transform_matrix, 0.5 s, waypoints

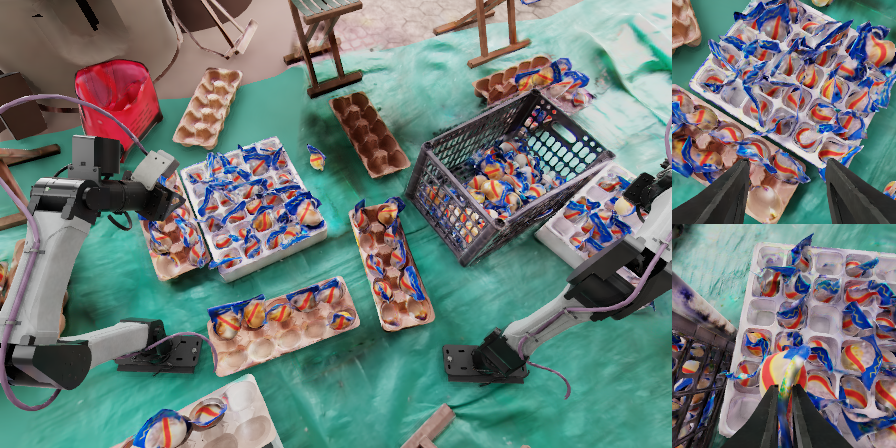R 358 -761 242, 48 -41 -77, -66 -75 0, 8. L 284 341 292, 52 -30 -80, -50 -87 0, 46. Camera -132 -14 966, 47 -1 -88, 3 -100 2
right matrix: 0.580 -0.658 0.480 0.358 -0.511 -0.753 -0.415 -0.761 0.634 -0.004 -0.773 0.242; gripper: 0.008
left matrix: 0.692 -0.499 0.521 0.284 -0.399 -0.866 -0.301 0.341 0.602 0.000 -0.799 0.292; gripper: 0.046

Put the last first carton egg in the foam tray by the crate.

right matrix: 0.493 -0.756 0.431 0.389 -0.575 -0.655 -0.490 -0.866 0.653 -0.006 -0.757 0.185; gripper: 0.003
left matrix: 0.692 -0.500 0.520 0.284 -0.399 -0.866 -0.300 0.341 0.601 0.000 -0.799 0.292; gripper: 0.047
